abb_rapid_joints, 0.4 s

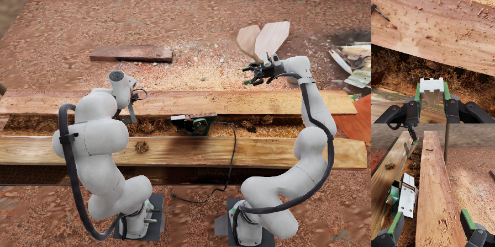R joints -52 77 79 -62 -4 96 -90, 725 -266 305, -4 93 -36, 100 5 1, 85. L joints 28 9 -17 -130 12 150 -17, 576 417 172, 20 9 -98, 36 -93 -1, 29. Camera -125 41 1246, 48 1 -88, 6 -100 1
T_ROB_R: MoveAbsJ [-51.7,77.1,78.9,-61.9,-4.0,96.4,-89.9], vmax, fine, tool0;
T_ROB_R: g_MoveTo 85.4;
T_ROB_L: MoveAbsJ [28.1,9.0,-17.0,-129.6,11.5,150.2,-16.8], vmax, fine, tool0;
T_ROB_L: g_MoveTo 29.3;

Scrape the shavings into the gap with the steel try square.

T_ROB_R: g_MoveTo 85.3;
T_ROB_L: MoveAbsJ [21.6,3.9,-18.2,-136.1,20.0,153.7,-39.4], vmax, fine, tool0;
T_ROB_L: g_MoveTo 0.0;
